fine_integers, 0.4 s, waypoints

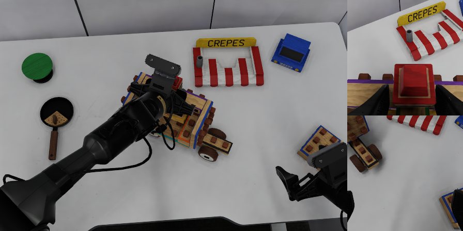R 226 -294 204, 69 28 -67, 38 -93 -1, 99. L 416 -33 195, 63 -32 -71, -46 -89 0, 45. Camera 24 -13 940, 40 -2 -92, -6 -100 0
22589,-29432,20395,-26801,-5215,-11942,9859,41569,-3263,19503,26692,-6504,11030,4454

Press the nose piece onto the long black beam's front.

22592,-29438,20415,-26802,-5217,-11939,9920,39067,-1848,22476,26652,-6531,11102,4612
